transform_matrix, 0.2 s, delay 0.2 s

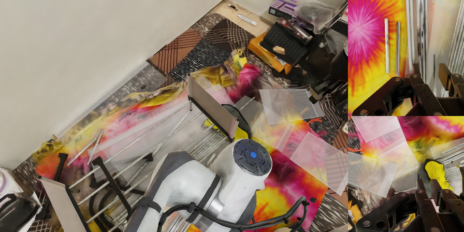R 346 -467 381, -1 -1 -100, 1 100 -1, 16. L 277 -121 187, -1 9 -100, 92 38 3, 32. Camera 242 11 890, 40 -20 -90, -44 -90 0
right matrix: -1.000 0.015 -0.010 0.346 0.015 1.000 -0.007 -0.467 0.010 -0.007 -1.000 0.381; gripper: 0.016
left matrix: -0.383 0.924 -0.008 0.277 0.919 0.382 0.092 -0.121 0.088 0.028 -0.996 0.187; gripper: 0.032

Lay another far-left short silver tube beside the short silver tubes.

left matrix: -0.367 0.929 -0.048 0.318 0.923 0.370 0.107 -0.073 0.117 -0.005 -0.993 0.204
